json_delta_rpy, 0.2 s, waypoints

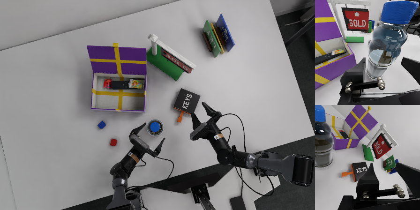R 287 -77 196, 91 18 -39, 38 -75 55, 61. L 250 126 107, 53 -76 -39, -81 -58 3, 96. Camera 223 105 1470, 10 -2 -99, -27 -96 -1

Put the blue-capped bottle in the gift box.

{"right": {"position": {"x": 0.0, "y": 0.1, "z": 0.0}, "rotation": {"roll": 0.0, "pitch": 0.0, "yaw": 0.1}, "grip": 0.62}, "left": {"position": {"x": 11.0, "y": -5.1, "z": -4.7}, "rotation": {"roll": 1.1, "pitch": -0.7, "yaw": 0.5}, "grip": 0.97}}
